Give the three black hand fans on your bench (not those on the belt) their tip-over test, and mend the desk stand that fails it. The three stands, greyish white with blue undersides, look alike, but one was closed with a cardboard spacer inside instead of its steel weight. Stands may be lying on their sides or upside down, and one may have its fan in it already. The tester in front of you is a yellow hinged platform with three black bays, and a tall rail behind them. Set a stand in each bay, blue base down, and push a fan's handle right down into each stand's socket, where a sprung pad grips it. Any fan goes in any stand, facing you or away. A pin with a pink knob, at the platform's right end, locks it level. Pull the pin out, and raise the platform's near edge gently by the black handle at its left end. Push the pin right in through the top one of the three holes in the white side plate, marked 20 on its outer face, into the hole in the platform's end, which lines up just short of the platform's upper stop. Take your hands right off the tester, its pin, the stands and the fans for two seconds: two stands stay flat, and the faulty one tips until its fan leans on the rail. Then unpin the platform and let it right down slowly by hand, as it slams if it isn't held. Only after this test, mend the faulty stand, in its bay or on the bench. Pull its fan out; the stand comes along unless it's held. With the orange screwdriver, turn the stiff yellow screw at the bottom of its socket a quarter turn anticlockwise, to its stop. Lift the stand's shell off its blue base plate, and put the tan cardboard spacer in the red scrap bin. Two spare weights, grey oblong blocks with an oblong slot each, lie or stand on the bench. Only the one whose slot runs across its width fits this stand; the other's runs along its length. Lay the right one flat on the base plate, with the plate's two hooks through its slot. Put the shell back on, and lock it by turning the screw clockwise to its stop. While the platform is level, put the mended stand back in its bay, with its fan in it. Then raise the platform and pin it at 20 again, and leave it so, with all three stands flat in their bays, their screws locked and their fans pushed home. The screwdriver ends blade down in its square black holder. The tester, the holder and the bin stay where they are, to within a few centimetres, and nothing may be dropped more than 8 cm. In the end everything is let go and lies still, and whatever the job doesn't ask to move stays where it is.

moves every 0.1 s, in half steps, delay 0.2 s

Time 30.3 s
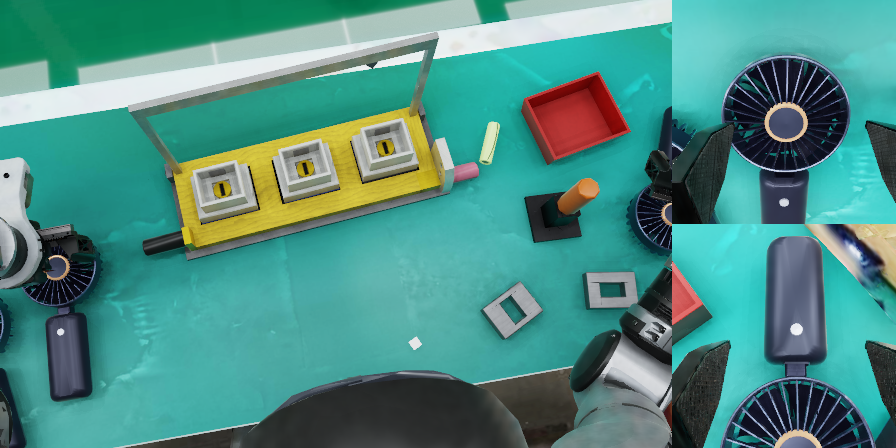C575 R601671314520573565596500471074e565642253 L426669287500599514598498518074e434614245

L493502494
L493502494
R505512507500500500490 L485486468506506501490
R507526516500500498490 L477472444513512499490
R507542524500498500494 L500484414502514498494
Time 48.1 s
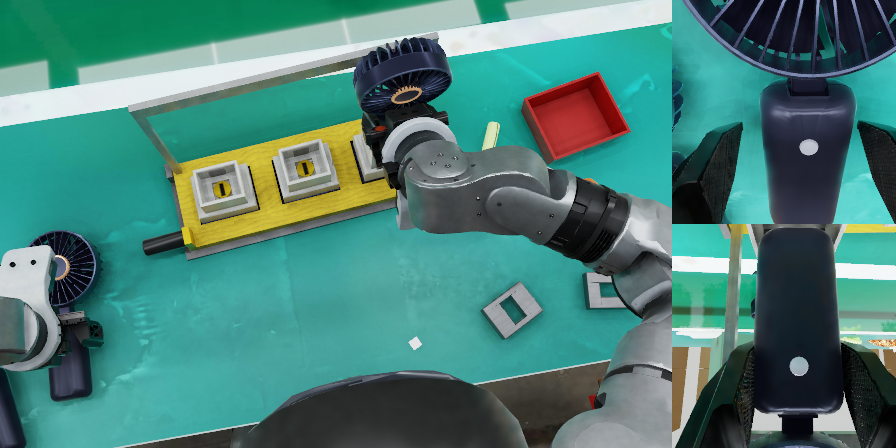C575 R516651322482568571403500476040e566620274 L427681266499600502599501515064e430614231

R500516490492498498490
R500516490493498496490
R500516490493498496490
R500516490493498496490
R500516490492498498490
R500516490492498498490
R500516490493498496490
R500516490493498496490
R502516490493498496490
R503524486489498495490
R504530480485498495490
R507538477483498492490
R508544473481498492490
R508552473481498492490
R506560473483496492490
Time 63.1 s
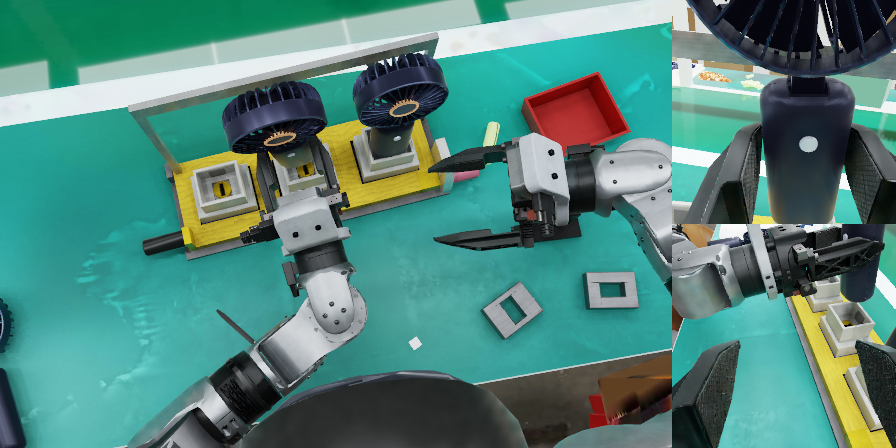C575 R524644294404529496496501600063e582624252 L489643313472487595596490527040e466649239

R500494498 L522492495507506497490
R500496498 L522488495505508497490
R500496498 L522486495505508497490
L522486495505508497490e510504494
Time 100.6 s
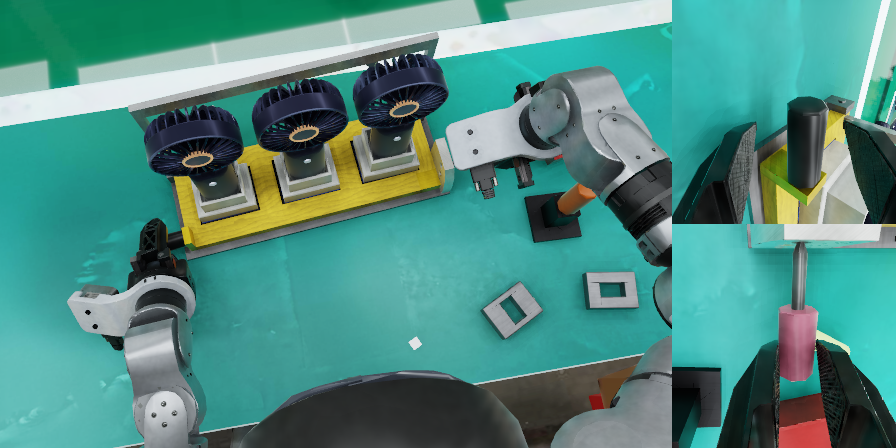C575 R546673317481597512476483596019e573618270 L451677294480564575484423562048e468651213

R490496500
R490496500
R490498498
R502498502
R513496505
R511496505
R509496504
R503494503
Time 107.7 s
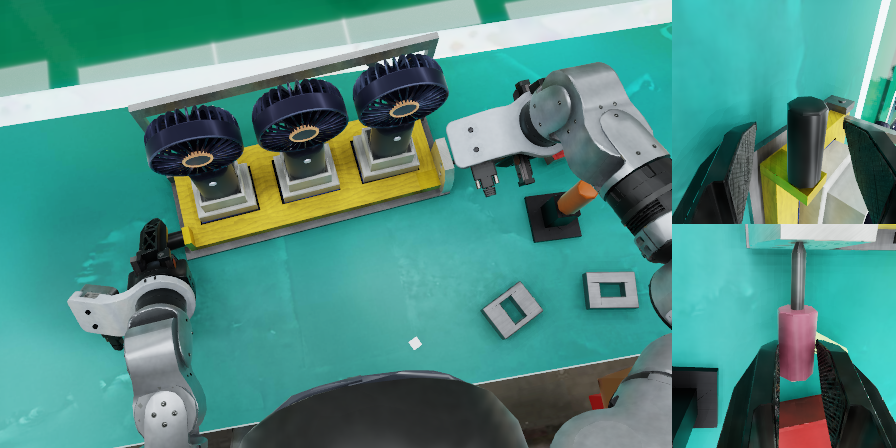C575 R546673317480597511475484595018e572618270 L451677294480564575484423562048e468651213

hold
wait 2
R507498504
R513498505
R511498505
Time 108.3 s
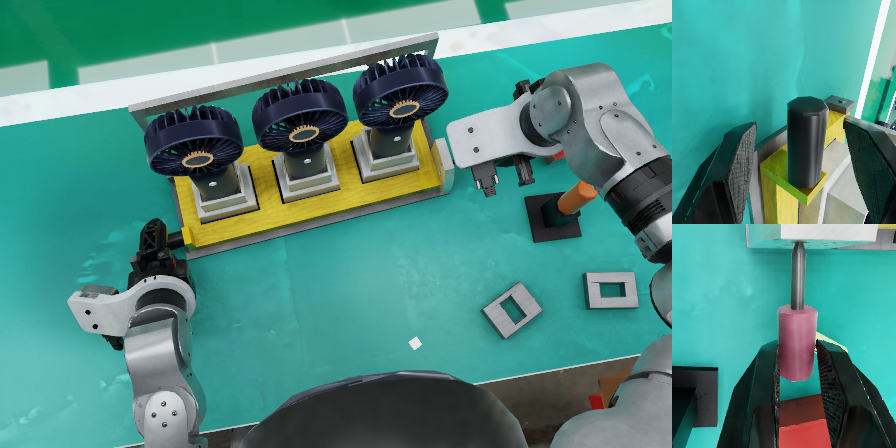C575 R546673317480597511474484595018e572618270 L451677294480564575484423562048e468651213

R511498505
R512500503
R510502500
R510502500
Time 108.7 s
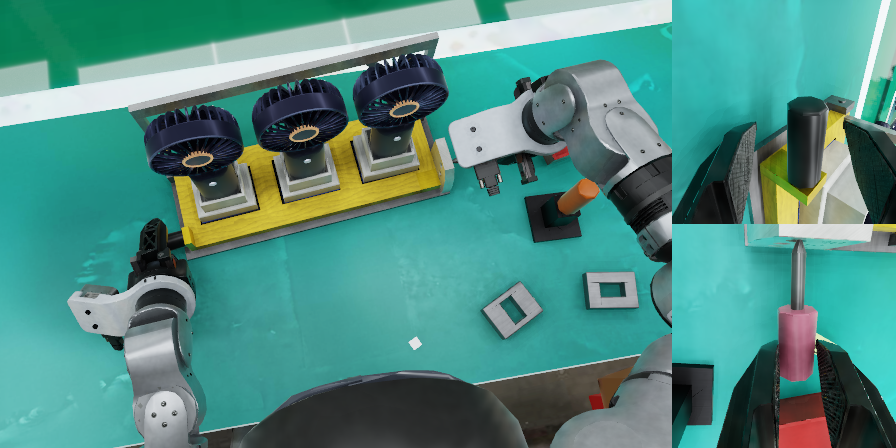C575 R546672318479597512472483595018e572618270 L451677294480564575484423562048e468651213

R510502500
R510502500
R510502500
R510502500
R508502500
R508502500
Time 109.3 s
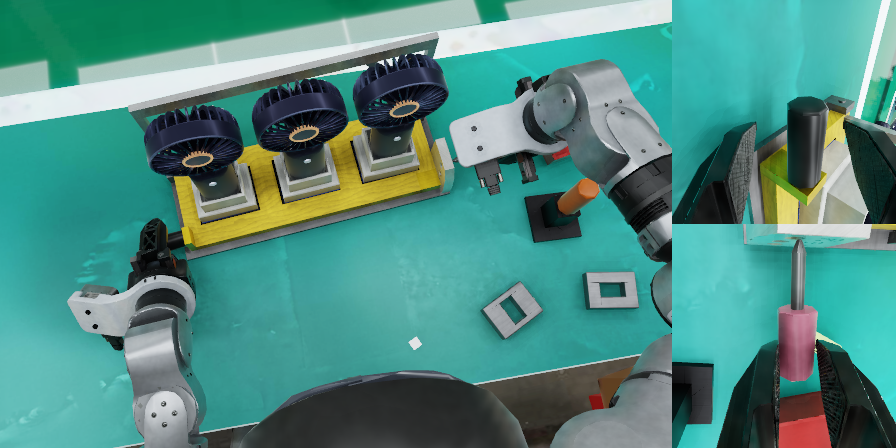C575 R547672318479597512473483595018e572618270 L451677294480564575484423562048e468651213

R506502499
R502502498
hold
hold
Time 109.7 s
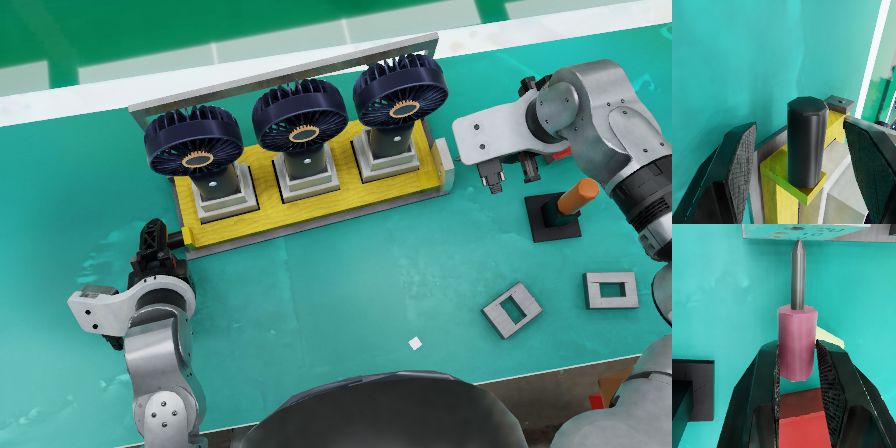C575 R547672318480597512474483595018e572618270 L451677294480564575484423562048e468651213

R501504496
R501508496
R499508496
R498506498
R498504498
R498504498
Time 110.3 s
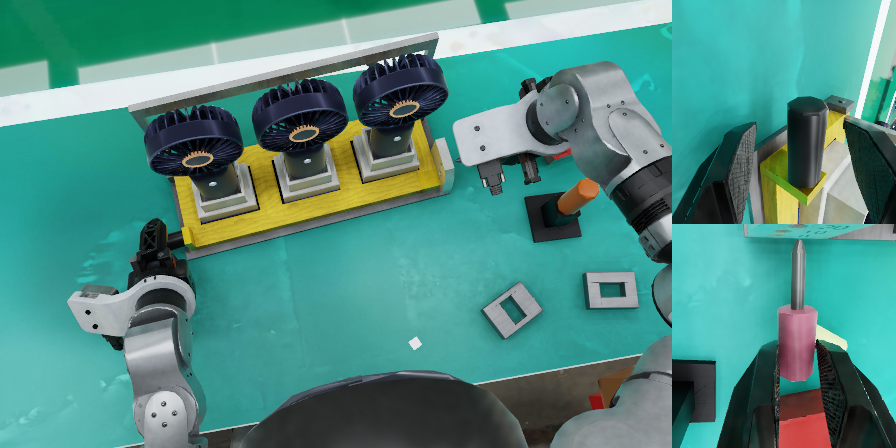C575 R548673318480597512475483595018e572618270 L451677294480564575484423562048e468651213

R493504496
R489506495
R485506495
R481508494
R487508493
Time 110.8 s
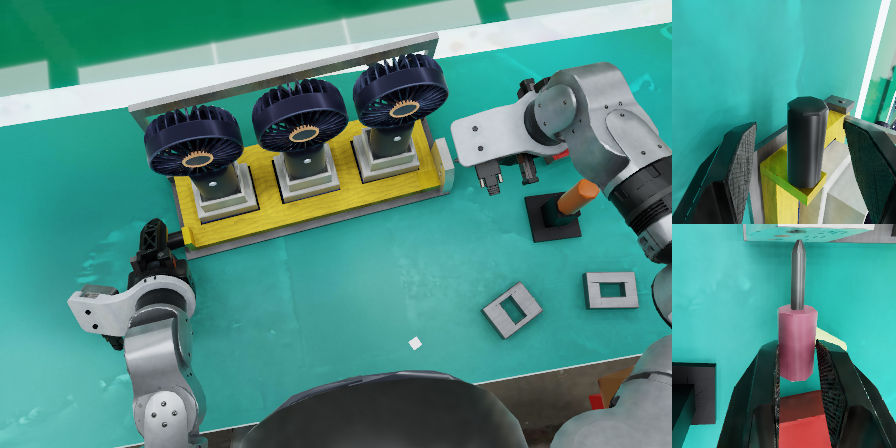C575 R547673318480597512475483595018e572618270 L451677294480564575484423562048e468651213

R491506496
R493504496
R494504499
R494504499
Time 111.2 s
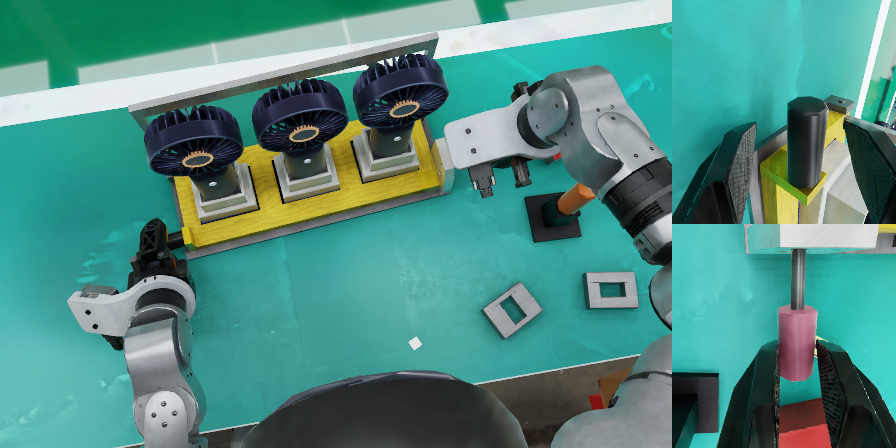C575 R545673317480597512476484596018e572619270 L451677294480564575484423562048e468651213

R494504499
R494504499
R496504499
R496504499
R496504499
R496504499
R496504499
R496504499
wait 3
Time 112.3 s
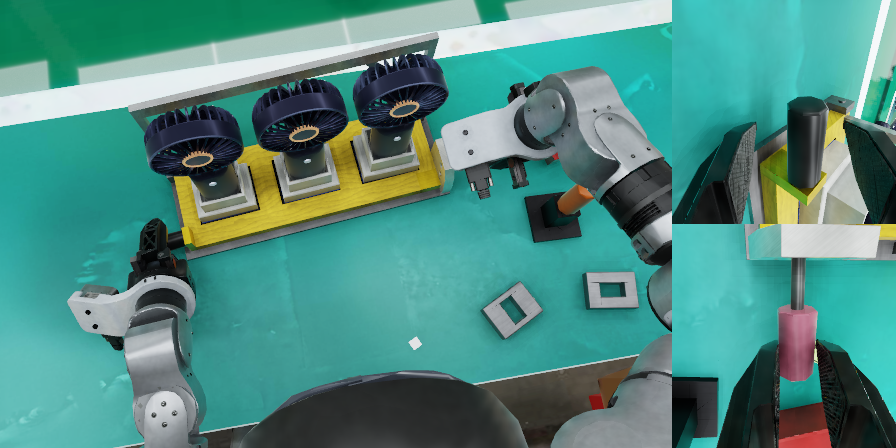C575 R545674317479597511475483595018e572619270 L451677294480564575484423562048e468651213

hold
hold
L500500502500500500460
L500498502500500500460
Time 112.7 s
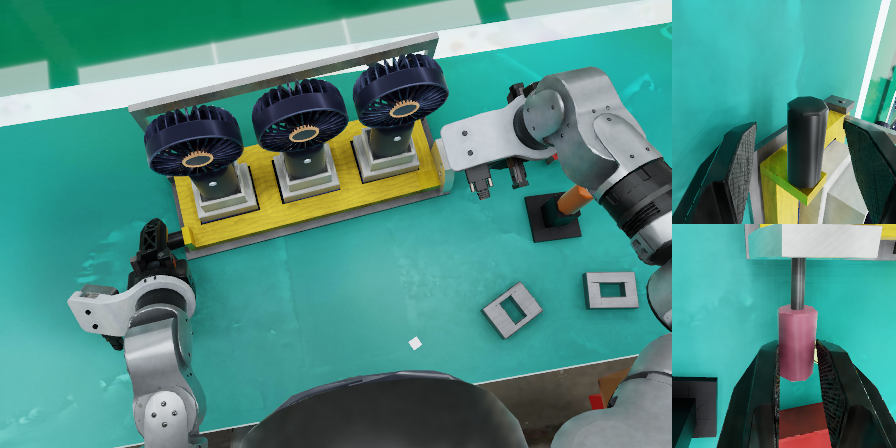C575 R545674317479597512474483595018e572619270 L451677294480564575484423562048e468651213

L500498502500500500466
L500498500500500500482
L499490506504500501482
L497480512508500502482
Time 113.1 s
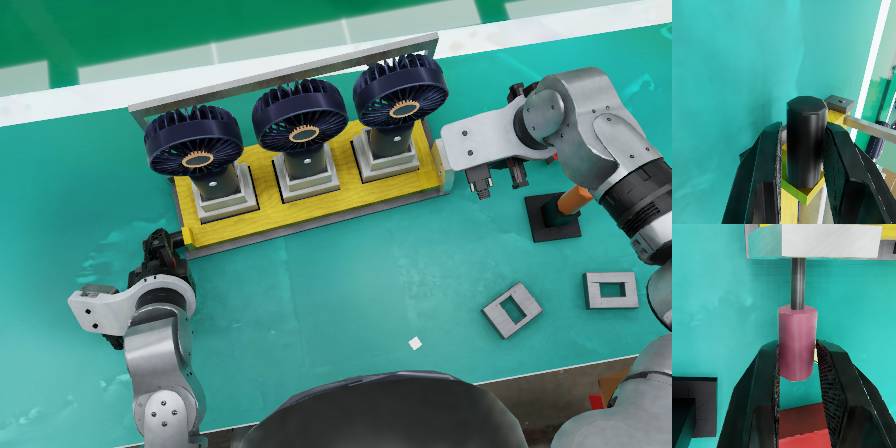C575 R545674317480597512474483595018e572619270 L451676294480564574484423562018e468651214

L497472516508500502490
L498464520510502502490
L498462520504502501490e507504522
L496460520500502500490e508504528
L494460519496500501490
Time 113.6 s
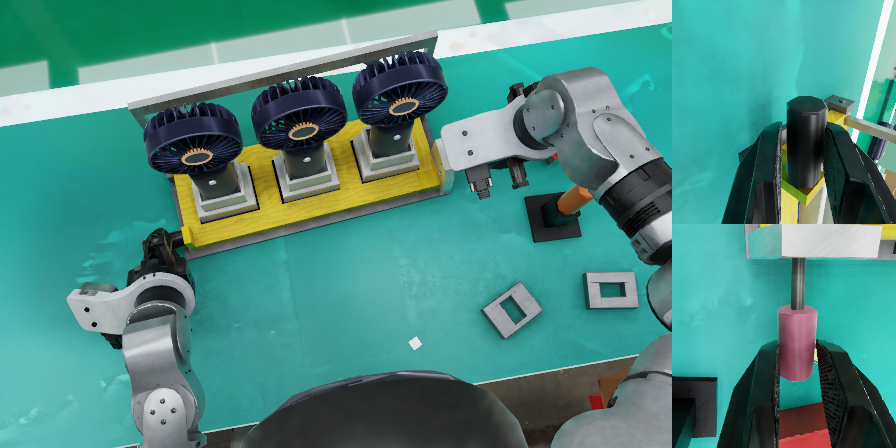C575 R545674317480597512474483595018e572619270 L451676294481566573484425564018e468651215

L496462520494500499490
L496462520494500499490
L496464520492500498490
L496466520492500498490
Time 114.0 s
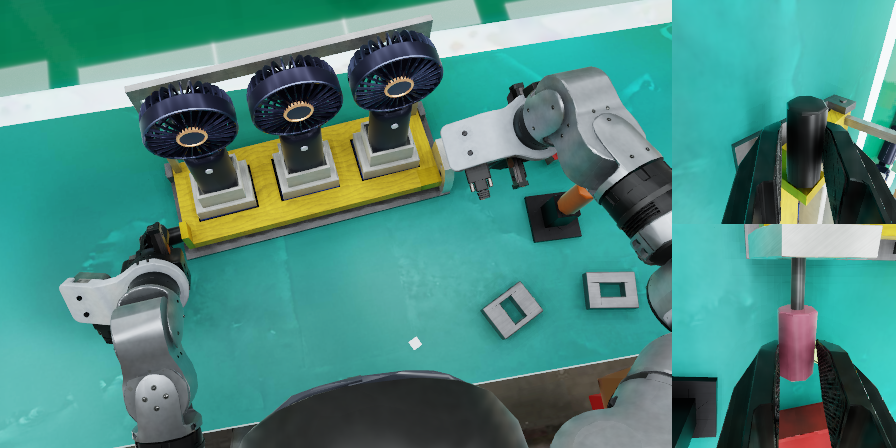C575 R545674317480597512474483595018e572619270 L451674294483573566482432571018e468652220

L496468520492500498490
L496470520492500498490
L496472520492500498490
L496474520494500499490
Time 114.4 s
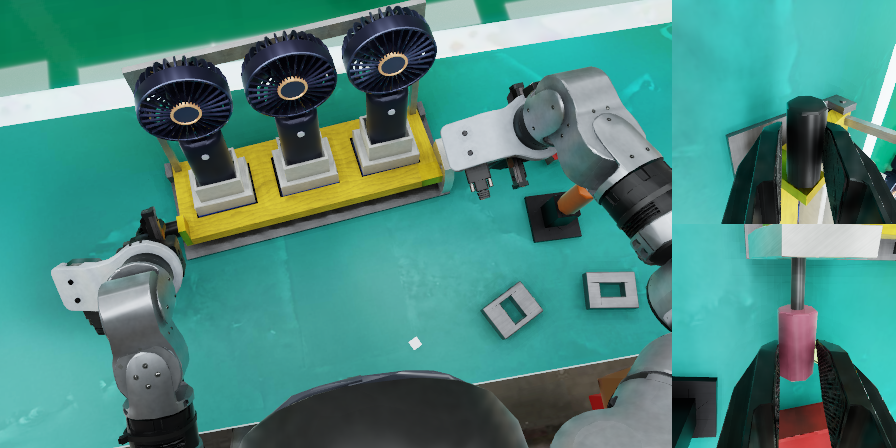C575 R545674317480597512474483595018e572619270 L451672295485581557480441578018e466651226

L496476520497502497490
L496478520498502498490
L494478519500500500490e504496528
R488500497 L495482515e508498520
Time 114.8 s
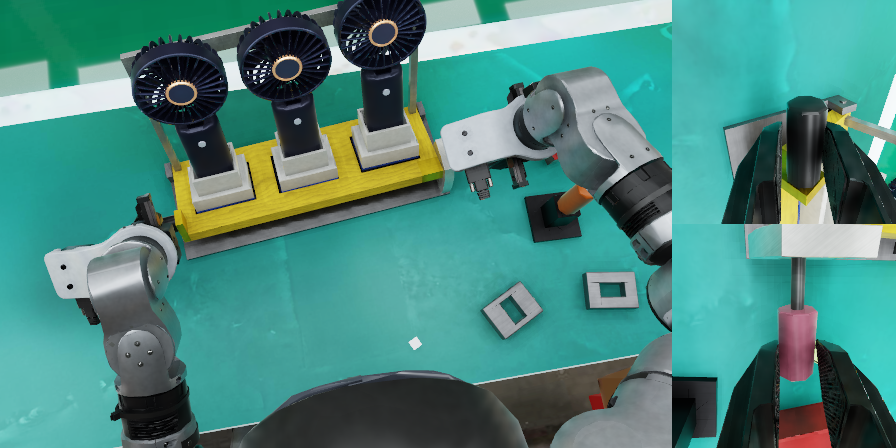C575 R545674317480597512474483595018e572619270 L451670296487586549479449583018e465650231

R479500493 L497484516506500501490
R473500492 L497484514508500502490
R471500492 L497486514510500502490
R475500492500498502490 L497486514510500502490
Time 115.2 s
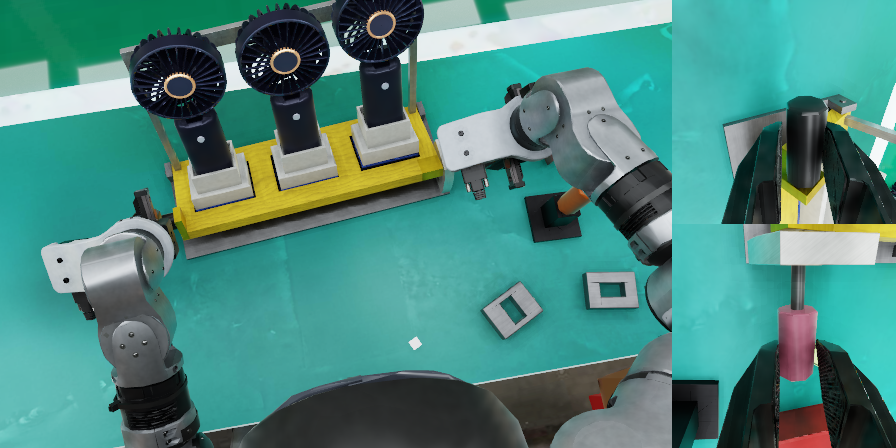C575 R543674317480597512475483595018e571619270 L451670296488587547478452585018e465650233

R471500492 L497486514510500502490
R473500494499494504490 L497488512510500502490
R475502494501494506490 L497488512510500502490
R477500495501494506490 L499488512508500502490
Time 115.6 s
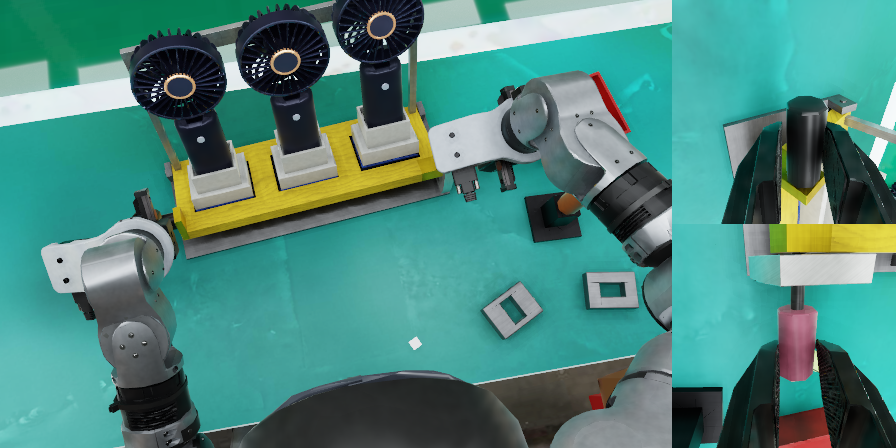C575 R542674316482598512477484596018e571619271 L451670296488587547478451584018e465650233

R488500497 L500488510508500502490
R490500498 L500490510508500502490
R490500498 L500490510508500502490
R490500498 L500494508506500501490
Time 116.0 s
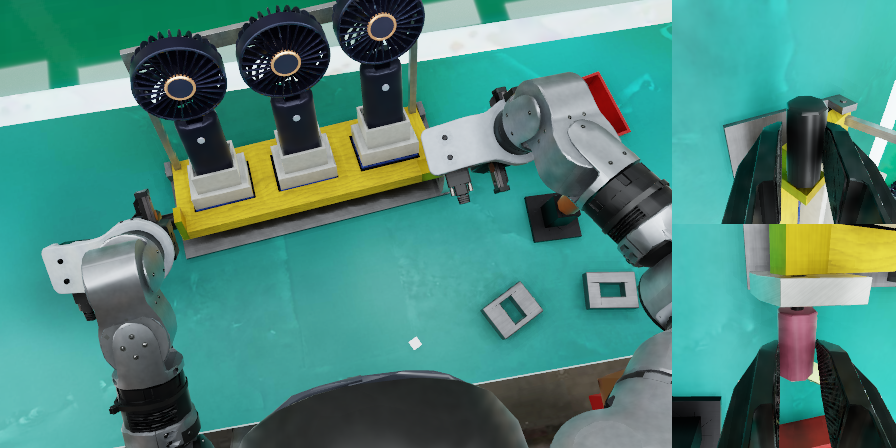C575 R540674316481597512475483595018e570620271 L451670296488587548479450584018e465650233

R492500498500498502490 L501496506
R492500498 L501496506
R493500496 L501496506
R492500498 L501496506
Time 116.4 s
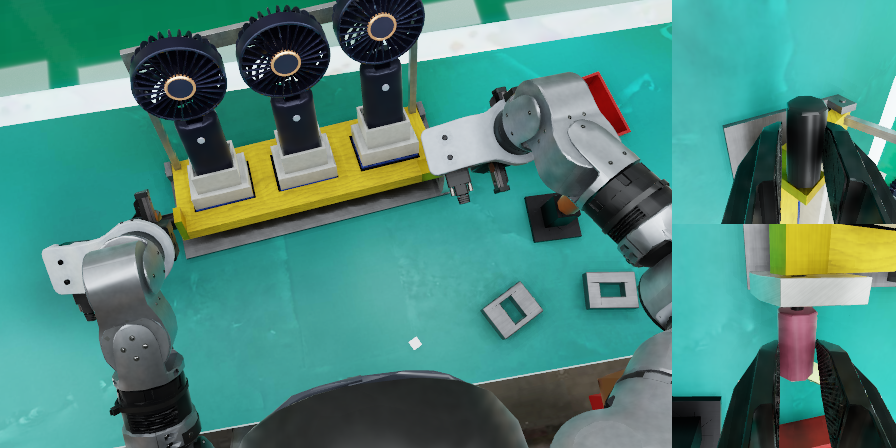C575 R540674316481597512475483595018e570620271 L451670296487586549479450584018e465650232

R492500498 L501496506
R492500498 L501496506
R492500498 L499496506
R492500498 L499496506
R492500498 L499496506
R494500499 L501496506
R494500499 L501496504
R494500499 L499496504
R494500499 L499496506
R494500499 L499496506
R489500495 L498492508
R483500494499496504490 L500490510506500501490
R485500495 L500488510502500500490
R486500497 L499484512
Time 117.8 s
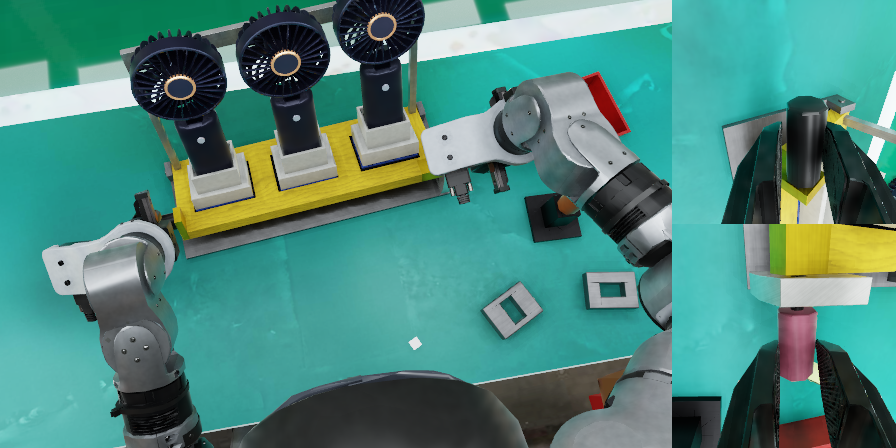C575 R540674316481597512476483596018e570620271 L451670296487586549479449583018e466650232

R488500497 L499486512
R491500496 L500488510
R493500496 L500488510
R491500496 L500490510
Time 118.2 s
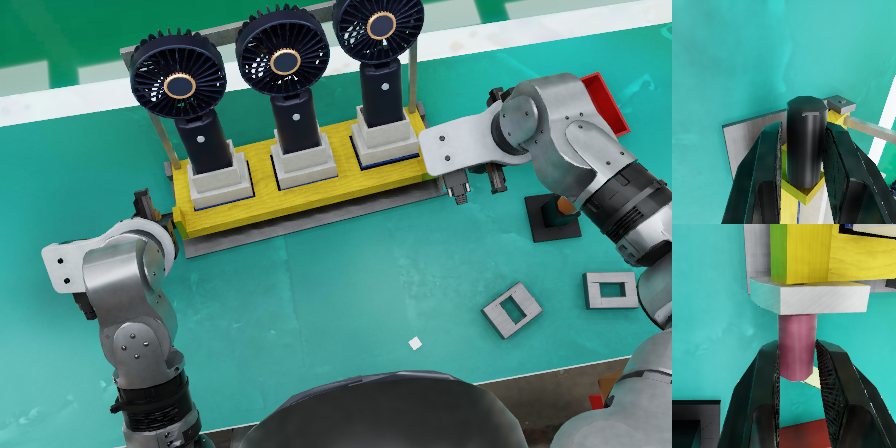C575 R539674316480597512475483595018e570620271 L451670296487587548479450584018e465650233

R491500496 L500490508
R491500496 L500490508
R491500496 L500492508
R491500496 L500492508
R491500496 L501492506
R493500496 L501494506
R492500498 L501494506
R492500498 L501496504
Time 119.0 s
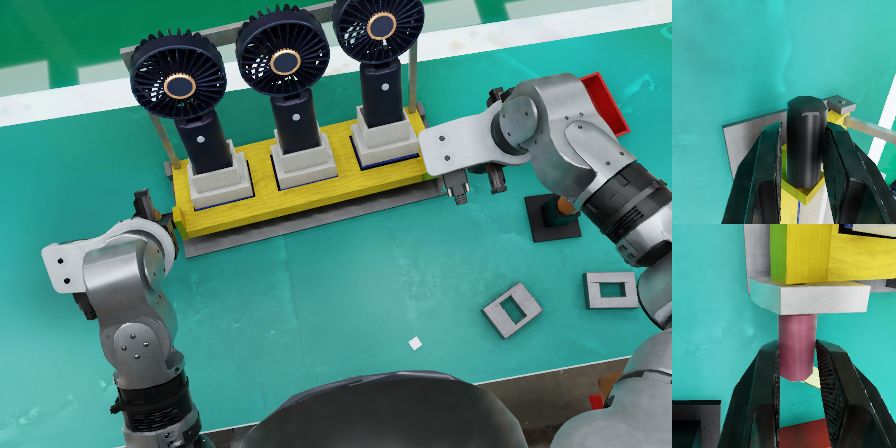C575 R539674316480597512475483595018e570620271 L451670296487586548479450584018e465650233

R496500499500500502490 L502498502
R500500500500500500490 L502500500
hold
hold
hold
